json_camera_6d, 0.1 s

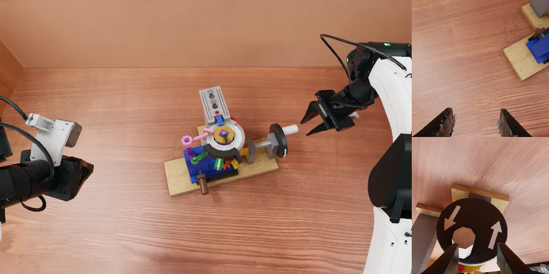R 262 -26 708, -47 47 75, 37 87 -32, 31. L -247 57 543, 21 -8 97, 96 22 -19, 36. Camera 754, -6 -49 -87
{"right": {"position": [0.262, -0.026, 0.708], "rotation": [0.804, -0.129, 0.580, 0.369, 0.874, -0.317], "gripper": 0.031}, "left": {"position": [-0.247, 0.057, 0.543], "rotation": [0.199, -0.972, -0.122, 0.957, 0.220, -0.191], "gripper": 0.036}}

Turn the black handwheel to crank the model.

{"right": {"position": [0.268, -0.034, 0.721], "rotation": [0.813, -0.067, 0.578, 0.297, 0.902, -0.314], "gripper": 0.046}, "left": {"position": [-0.247, 0.057, 0.543], "rotation": [0.200, -0.972, -0.124, 0.956, 0.222, -0.191], "gripper": 0.037}}
